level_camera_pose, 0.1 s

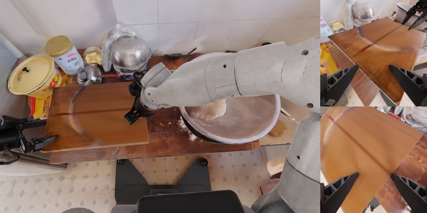R -85 595 244, -40 92 7, 64 22 74, 82. L -415 596 182, 55 71 43, 74 -17 -65, 82. Camera 784, 0 90 43, 100 0 0
R479649311460592507564522574082 L396649295555571543574483435082

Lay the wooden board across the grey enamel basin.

R477637311456590507562525574082 L402638296558570542571482432082
